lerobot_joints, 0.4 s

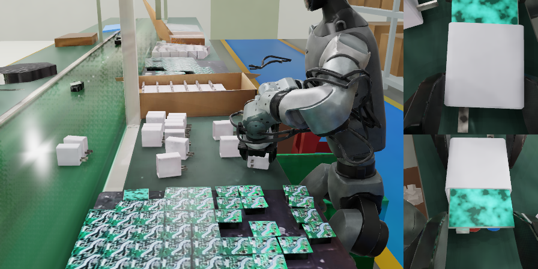R joints -1 -22 19 -36 -14 27 67, 149 -5 28, 10 84 -54, 99 -13 -1, 41. L joints -41 75 -54 -39 -30 32 -38, 156 60 21, -7 -62 -78, -99 11 -1, 48. Camera 181 985 404, 11 -94 -33, -99 -12 0
{"right_j1.pos": -0.8, "right_j2.pos": -21.7, "right_j3.pos": 19.3, "right_j4.pos": -36.4, "right_j5.pos": -14.0, "right_j6.pos": 27.2, "right_j7.pos": 67.0, "right_grip.pos": 50, "left_j1.pos": -41.0, "left_j2.pos": 75.1, "left_j3.pos": -54.2, "left_j4.pos": -39.3, "left_j5.pos": -30.2, "left_j6.pos": 32.1, "left_j7.pos": -38.4, "left_grip.pos": 59}

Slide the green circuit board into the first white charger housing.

{"right_j1.pos": -2.3, "right_j2.pos": -20.3, "right_j3.pos": 22.0, "right_j4.pos": -36.5, "right_j5.pos": -15.8, "right_j6.pos": 29.4, "right_j7.pos": 66.1, "right_grip.pos": 65, "left_j1.pos": -40.5, "left_j2.pos": 74.8, "left_j3.pos": -54.8, "left_j4.pos": -39.8, "left_j5.pos": -30.0, "left_j6.pos": 33.1, "left_j7.pos": -37.4, "left_grip.pos": 46}
